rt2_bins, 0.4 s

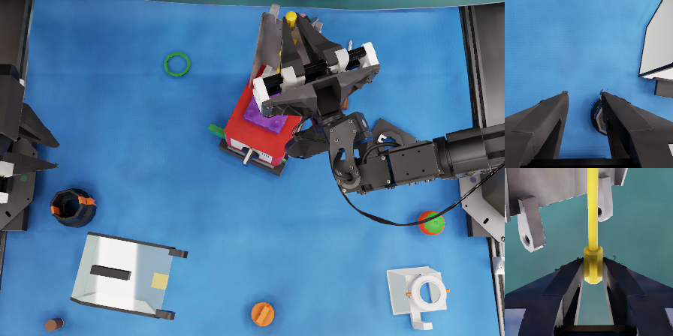R 149 -51 284, 94 35 0, -35 94 -1, 11. L -9 262 227, 0 -49 -87, -100 -1 1, 23. Camera -153 3 790, 22 -1 -97, 1 -100 1

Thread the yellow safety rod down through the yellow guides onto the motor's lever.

0 128 128 120 128 128 128 255 128 128 128 128 128 128 167
